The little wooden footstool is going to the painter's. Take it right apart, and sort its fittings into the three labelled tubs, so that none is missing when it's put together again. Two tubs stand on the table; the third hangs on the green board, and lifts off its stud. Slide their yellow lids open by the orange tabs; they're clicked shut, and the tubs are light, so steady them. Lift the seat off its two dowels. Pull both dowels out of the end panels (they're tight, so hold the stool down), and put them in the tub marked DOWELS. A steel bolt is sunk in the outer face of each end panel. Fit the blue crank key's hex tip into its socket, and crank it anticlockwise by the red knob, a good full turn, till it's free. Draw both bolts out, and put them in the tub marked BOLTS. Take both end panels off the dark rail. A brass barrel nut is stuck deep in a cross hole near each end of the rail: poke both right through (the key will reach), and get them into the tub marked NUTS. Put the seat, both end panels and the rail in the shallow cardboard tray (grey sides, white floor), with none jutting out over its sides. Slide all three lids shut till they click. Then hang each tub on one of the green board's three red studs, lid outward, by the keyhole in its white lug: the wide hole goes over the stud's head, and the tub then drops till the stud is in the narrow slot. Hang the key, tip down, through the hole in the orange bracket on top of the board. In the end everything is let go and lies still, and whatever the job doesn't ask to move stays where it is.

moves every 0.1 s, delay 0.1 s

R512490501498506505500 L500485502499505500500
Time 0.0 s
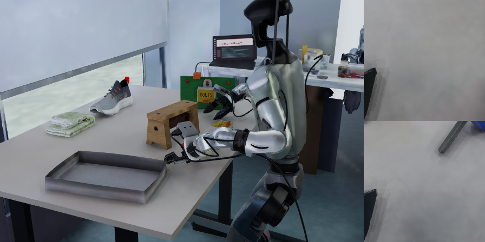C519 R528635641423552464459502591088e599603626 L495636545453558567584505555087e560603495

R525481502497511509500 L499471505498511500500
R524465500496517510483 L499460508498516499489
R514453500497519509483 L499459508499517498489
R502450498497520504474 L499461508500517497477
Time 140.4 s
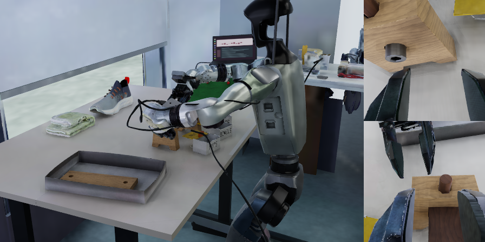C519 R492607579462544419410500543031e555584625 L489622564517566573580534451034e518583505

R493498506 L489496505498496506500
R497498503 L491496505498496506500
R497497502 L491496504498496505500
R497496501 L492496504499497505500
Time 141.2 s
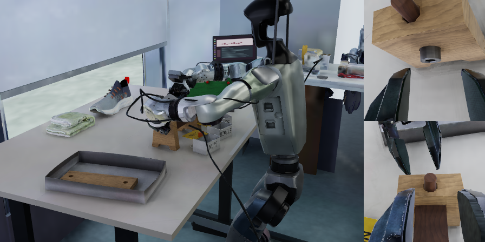C519 R490607580462545419410500543031e553583624 L483620568505568573580541456034e518582505

L497500499
L498500498
L498500499
L498500499
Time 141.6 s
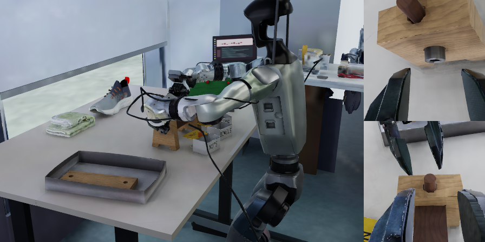C519 R490607580462545419410500543031e553583624 L483619568503569573579542456034e518581505

L498500499
hold
hold
R498505494 L500505506500497501500
R497510488 L501511513500495501500
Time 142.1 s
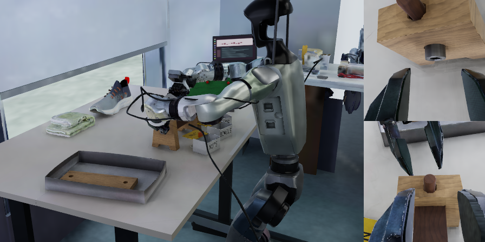C519 R490607580462544419410500543031e553583623 L482620568502569572579543457034e518581505

R495514485 L503513515500496500500
R495517486 L504511513
R496515491 L503507507
R498512495 L503503504
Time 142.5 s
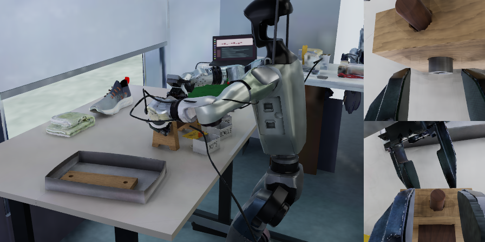C519 R488610574462544418409499542031e551585620 L482623572498569572581544461034e517583506

R498510498 L502501502
R499509497 L502500502
R499508499 L502500502
R500506500 L502501502
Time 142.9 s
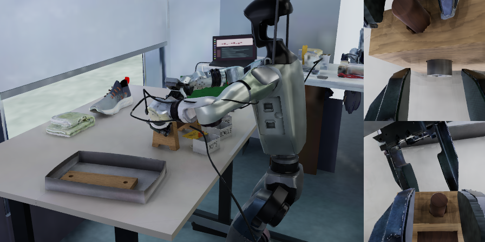C519 R487612572462544419409499542031e550585618 L482623572498569572581543461034e517583506

R501505501501500498469 L502500502500501500466
R502504500501500499469 L501500501500501500466
R501504500501500499483 L500500501500500500481
R502504499500500499489 L500500500500500500483
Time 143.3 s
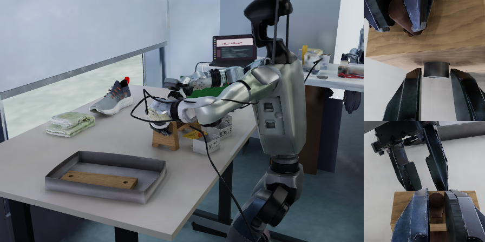C519 R487612573461544419410499543011e550586618 L483623573498569572581543460018e517583506

R502504500500500499489 L500500500500500500483
R502504500500500499489 L500500500500500500483
R502503500 L499500497
R502503500 L497500494
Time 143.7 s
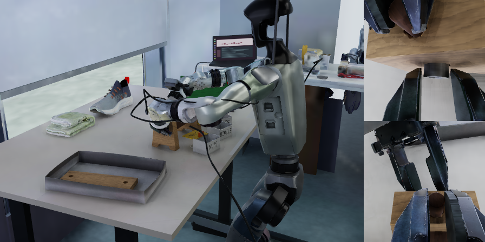C519 R487612573460544419410498543011e550586618 L483623573498569572581543460018e517583506

R502503500 L496500492
R501503500 L495500491
R501503500 L494500487
R501503501 L492500483
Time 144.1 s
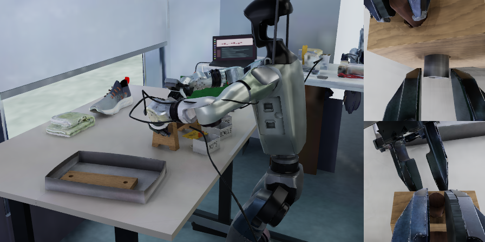C519 R487612573460544420410498543011e550586618 L482623571499569572580544459018e517583506

R501503500 L495500487
R501503500 L495500487
R501502500 L495500487
R501502500 L495500487
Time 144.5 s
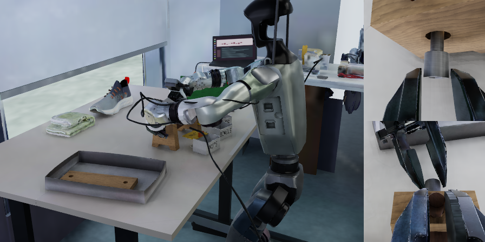C519 R487612573460544419410498543011e550586618 L480623567499569572580544460018e518583505

R501502500 L497500491
R501502500 L496498492
R501502500 L496498492
R501502500 L495498491
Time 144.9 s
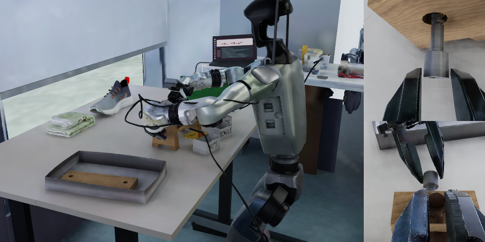C519 R487612573460544419410498543011e550586618 L479624564499570572580543459018e518583505

R501502500 L496498491
R501502500 L497498493
R501502500 L499499497
R501502500 L499499499
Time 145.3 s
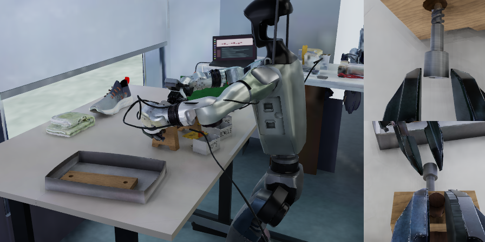C519 R487612573460544419410498543011e550586618 L478624562499570572580543459018e518583505

R501502500
R501502500
R501502500
R501502500
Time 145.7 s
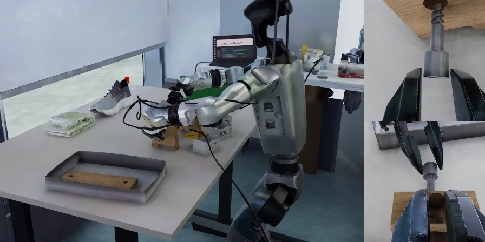C519 R487612573460544419410498543011e550586618 L478624562499570572581543460018e518583505

R501502500
R501502500
R501502500
R501502500
R501502500
R501502500
R501502500
R501502500500500499519 L499500496
R501502500500500499519 L497500493
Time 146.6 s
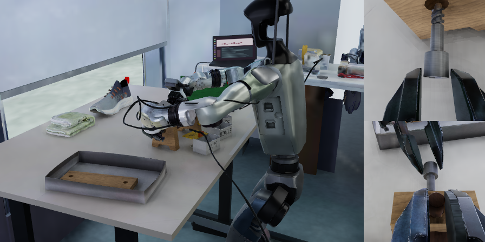C519 R487613573461544419410499543013e550586618 L478623561499569572581543460018e518583505

R500500500500500500514 L496500491
R496496502 L495500491
R498491507 L497499495
R501486512 L498499499
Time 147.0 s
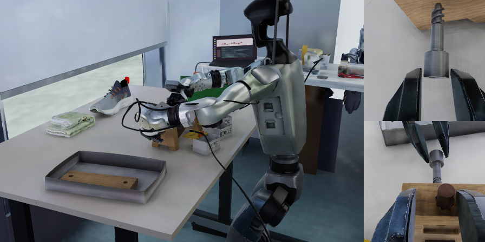C519 R489614572463545419409501542029e551586619 L476624558499569572581543460018e517583506

R506475518 L499476503499503497490
R509465520 L498454504497506493490
R511455522497502504500 L503448510495507491490
R513451524495506505500 L509457513494506491490
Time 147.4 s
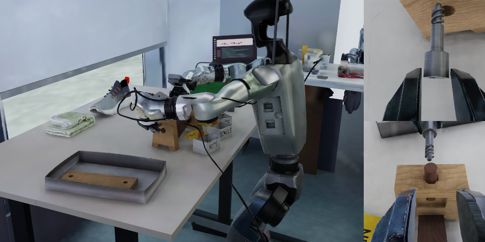C519 R491609581460548422411501546029e554583625 L476613560505570571580539455018e515580507

R512458527495508505500 L517474518492505493490
R511466527495508505500 L521485522492504495490
R508473526496507505500 L521491522492503496490
R506476528496507506500 L522496525492502498490
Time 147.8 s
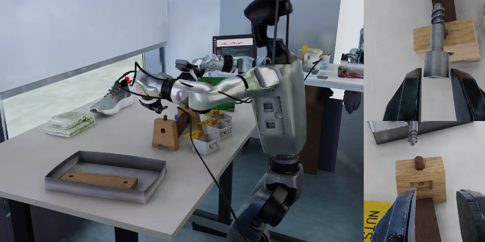C519 R495600593451546426417501555029e563579633 L481603567515574565580530448018e513574510

R505479530496507506500 L523500528491501500490
R505481533496507506500 L527504531491502501490
R503482521497504505500 L518503521493501501490
R502483522497504505500 L517505519493500501490
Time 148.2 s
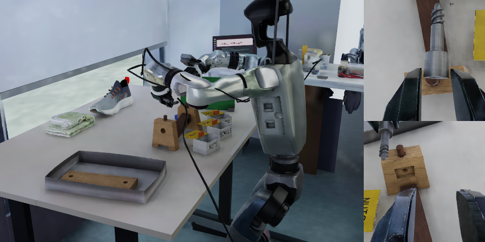C519 R498597604443544431423500564029e569578636 L490602577519579558579524443018e512572513

R503484528497505505500 L519506523493499502490
R504485535497507506500 L525508529492500503490
R502485524498505506500 L516507519494499503490
R502485524498505506500 L515507518494499503490
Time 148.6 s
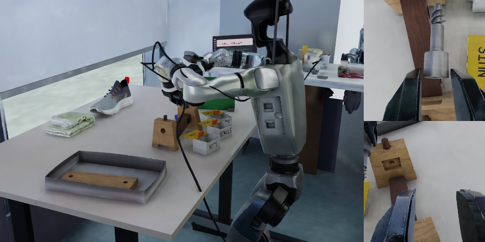C519 R499596614437542434428501569029e573577638 L498604585519583552578519440018e509572518

R503485529498506506500 L518507522493499504490
R505486537498508506500 L525508528492500504490
R503486525498505506500 L514507517494498504490
R503486526498505506500e504502501 L513508516494497504490
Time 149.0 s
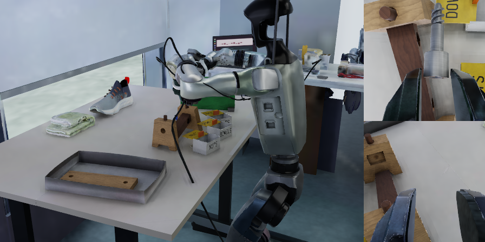C519 R501595624431540439434501575029e577577639 L507606593519587545577516438018e508571527

R504486530498506506500 L517508521494498504490
R505487538499508506500 L524508528493499504490
R503487527500506505500 L513506517495498504490
R501489515501503504500 L513506516495497504490
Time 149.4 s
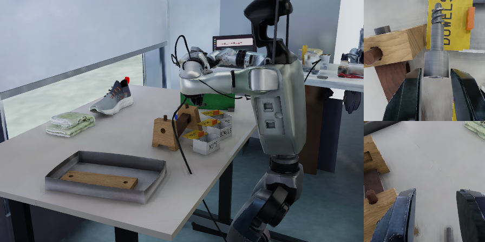C519 R503594634426537443440502580029e578577639 L515610601517591539576512437018e508571538

R500490505501501504500 L517507520494497504490
R500490503501500504500 L525508527493498504490
R500490502501500504500 L512506516495497504490
R499490502501499504500 L512506515495497504490
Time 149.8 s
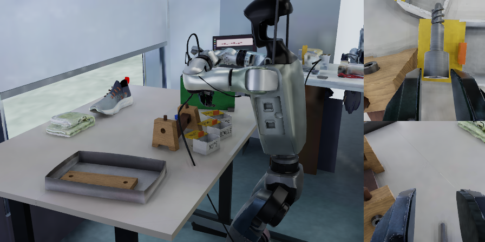C519 R503594636425536445442502581029e578577639 L524612608515593532576509436018e511571550

R499492501501499503500 L517507519494497505490
R499495501 L523507524493498505490
R500498500 L512506517495497505490
L507505513496497505490
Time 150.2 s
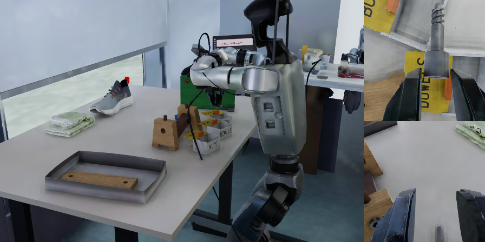C519 R503592637424535445441500581029e578577639 L533615614514596525576505436018e517571561

L507505512497498505490
L508504513497499505490
L504503511498498505490
L502503510498499505490
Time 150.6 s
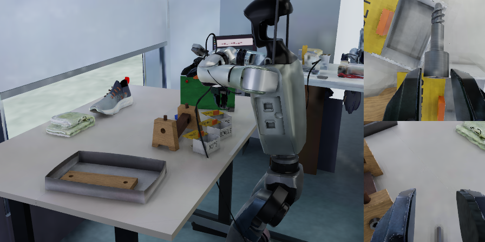C519 R503592637424535445441499581029e578577639 L537617618512597520577503436018e523570567

L502502508499499504490
L501502507499499504490
L500501506499500505490e510492507
L500501507499500505490e510491507
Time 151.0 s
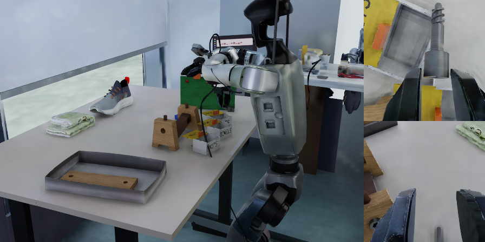C519 R503592637424535445441499581029e578577639 L540618620510598517578503437018e526569570

L503502506499500503490
L502503504
L497501502500500503490
L496500502500500504490
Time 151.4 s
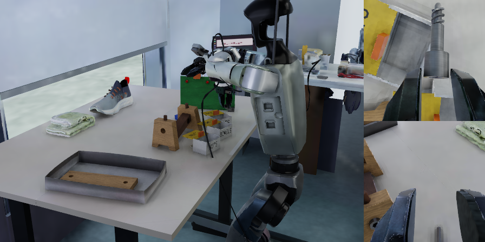C519 R503592637424535445441499581029e578577639 L542619621510598516578502437018e529568572

L496500502500500504490
L496500501501500503490
L496500501
L497500500
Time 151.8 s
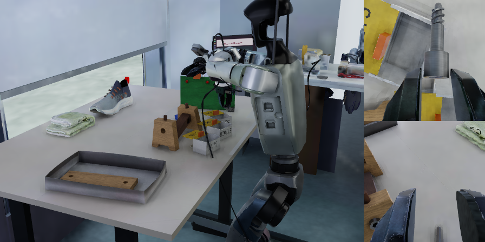C519 R503592637424535445441499581029e578577639 L541619621509598516578503437018e529568572

L497500501
L497500501
L498500501
hold
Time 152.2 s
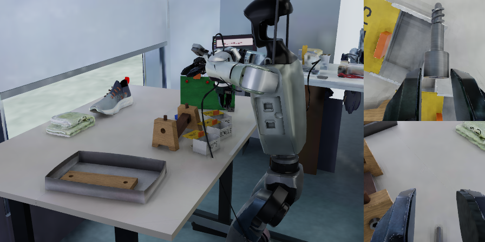C519 R503592637424535445441499581029e578577639 L541619621508598516577504437018e529568572

hold
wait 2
L494495498500506502490
L487491497500513504490
L485491497499517505490
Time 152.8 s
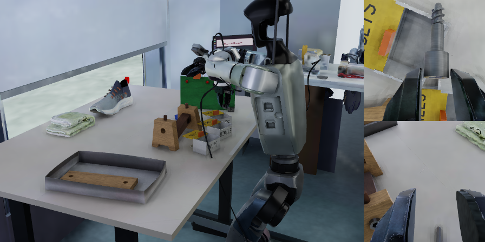C519 R503592637424535445441499581029e578577639 L539618621506598517575506435018e529567572

L489496499498515505490
L491499499498512504490
L493499500499507503490
L493500501499507503490
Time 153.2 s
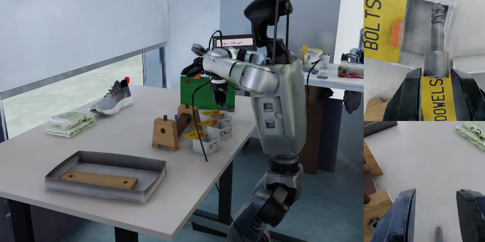C519 R503592637424535445441499581029e578577639 L536616621504599514563509422017e527564570

L492502502499507503490
L492503503499509504490
L493504503499508504490
L495502502499505503490
